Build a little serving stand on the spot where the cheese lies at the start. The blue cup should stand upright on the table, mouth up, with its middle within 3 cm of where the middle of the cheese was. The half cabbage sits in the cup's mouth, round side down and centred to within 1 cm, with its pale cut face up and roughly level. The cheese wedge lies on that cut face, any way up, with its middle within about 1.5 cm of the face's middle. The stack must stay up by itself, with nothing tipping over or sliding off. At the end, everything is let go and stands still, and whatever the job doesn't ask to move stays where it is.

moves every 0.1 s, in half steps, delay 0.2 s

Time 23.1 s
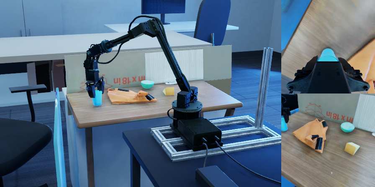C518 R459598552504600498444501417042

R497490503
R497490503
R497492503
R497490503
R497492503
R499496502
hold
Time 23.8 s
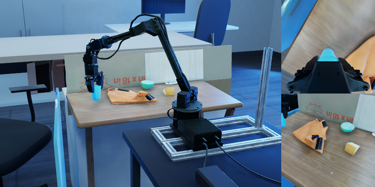C518 R458596553503600499444501417042

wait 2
R519482506500504500500
R538464508500508500500
R558472512500514500500
R574494518500520500500
R581504522498522499500
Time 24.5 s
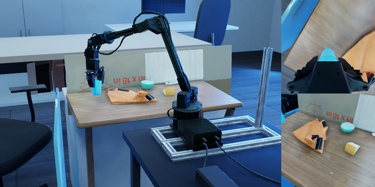C518 R462589553501600500442501418042

R549502516500514500500
R549502513500514500500
R565506516500516500500
R578504519500520500500
R552504513498514499500
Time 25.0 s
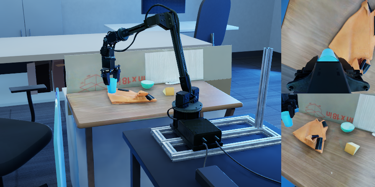C518 R477590556502600499432500427042

R551504512498512499500
R564506515500516500500
R577506518500520500500
R552504513500514500500
R549504510500514500500
